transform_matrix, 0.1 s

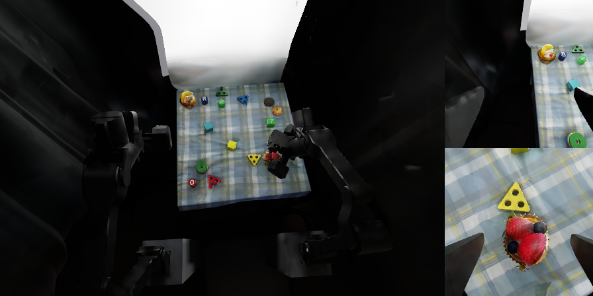R 335 -164 89, 19 36 -91, 87 -50 -1, 85. L 358 250 291, 76 1 -64, 0 -100 -1, 86. Camera 51 33 875, 38 -1 -93, -5 -100 -1
right matrix: 0.461 0.866 0.193 0.335 0.790 -0.499 0.356 -0.164 0.405 -0.012 -0.914 0.089; gripper: 0.085
left matrix: 0.644 0.002 0.765 0.358 -0.007 -1.000 0.008 0.250 0.765 -0.010 -0.644 0.291; gripper: 0.086

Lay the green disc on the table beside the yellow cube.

right matrix: 0.460 0.866 0.195 0.335 0.789 -0.500 0.357 -0.164 0.407 -0.010 -0.913 0.103; gripper: 0.084
left matrix: 0.645 0.001 0.764 0.358 -0.008 -1.000 0.008 0.250 0.764 -0.011 -0.645 0.291
